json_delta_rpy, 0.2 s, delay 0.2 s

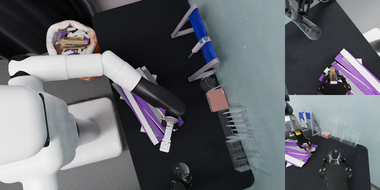R 488 -333 139, 78 57 -26, 59 -81 0, 39. L 486 -95 62, -1 -28 -96, -89 45 -12, 29. Camera 347 -67 1154, 4 16 -99, 97 -24 0

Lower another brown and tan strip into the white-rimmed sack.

{"right": {"grip": 0.00}, "left": {"position": {"x": 0.2, "y": 0.3, "z": -0.5}, "grip": 0.42}}
